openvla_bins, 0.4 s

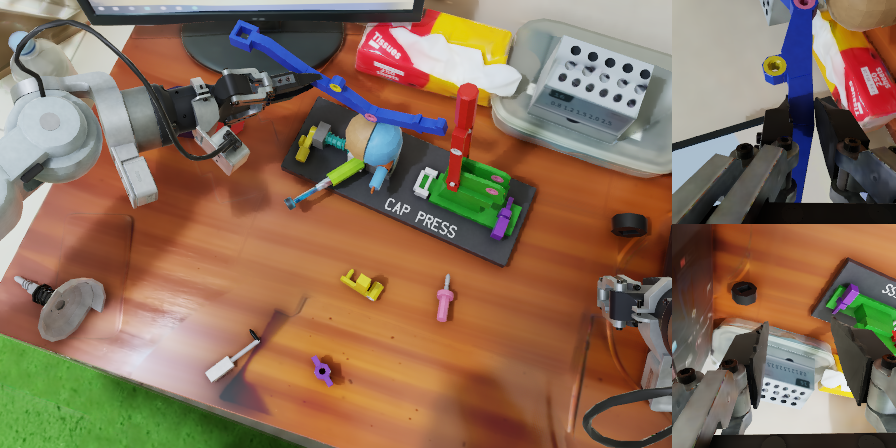R 287 59 627, 11 -9 99, -99 1 11, 38. L -30 -171 758, 91 -28 32, -27 18 95, 16. Camera 842, 0 -31 -95

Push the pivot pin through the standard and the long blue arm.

128 128 128 128 128 128 109 170 147 122 128 128 128 0
